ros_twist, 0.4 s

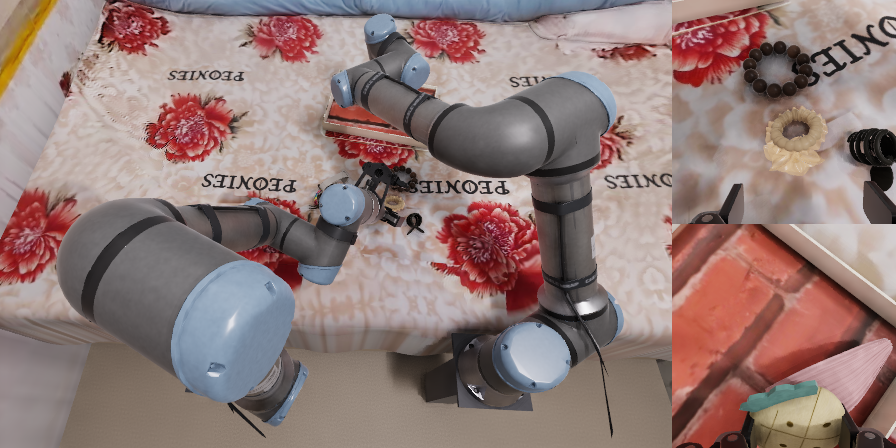R 714 -90 52, 6 -24 -97, -88 -48 6, 54. L 358 -44 93, 45 -32 -83, -51 -86 5, 82. Camera -124 43 932, 46 2 -89, 5 -100 0

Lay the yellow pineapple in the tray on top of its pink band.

right_twist: {linear: {x: 0.001, y: 0.001, z: -0.003}, angular: {x: 0.01, y: 0.00, z: 0.00}}
right_gripper: {position: 0.040}
left_twist: {linear: {x: 0.001, y: 0.000, z: -0.007}, angular: {x: -0.02, y: -0.04, z: 0.00}}
left_gripper: {position: 0.081}
